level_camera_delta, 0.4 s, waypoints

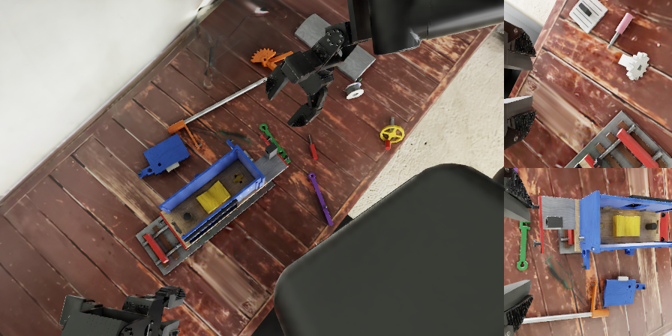R 67 747 354, -47 85 -25, -59 -9 80, 70. L -163 769 -111, 27 96 -4, 14 0 99, 32. Camera 953, 0 96 27, 100 0 0

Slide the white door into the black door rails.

R500500500500500500501 L486501455500521501501
